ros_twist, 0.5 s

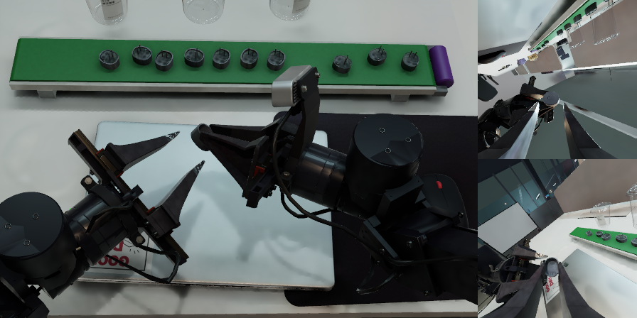R 326 -13 182, 45 89 -9, 74 -42 -53, 23. L 308 23 174, 71 -70 -3, 66 65 38, 40. Camera -2 -4 724, 48 -5 -87, -2 -100 5

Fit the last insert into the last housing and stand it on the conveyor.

right_twist: {linear: {x: -0.004, y: -0.063, z: -0.107}, angular: {x: -0.91, y: -0.50, z: 0.75}}
right_gripper: {position: 0.000}
left_twist: {linear: {x: -0.025, y: 0.030, z: -0.003}, angular: {x: 1.00, y: -0.76, z: -0.24}}
left_gripper: {position: 0.040}
